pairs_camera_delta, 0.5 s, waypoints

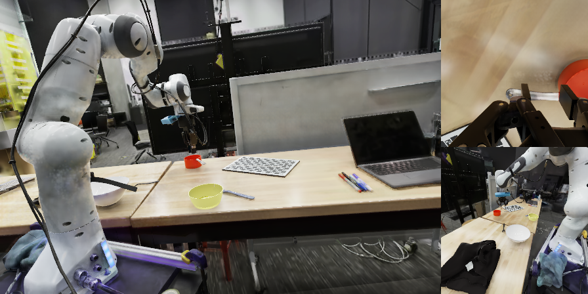R -133 18 1187, 17 97 15, -44 -7 89, 40. Camera 395, -12 -96 -25

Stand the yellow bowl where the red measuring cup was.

position x=+11 y=+17 z=-91 rotation rx=-0.5 ry=+0.0 rz=-0.6 grip=+1
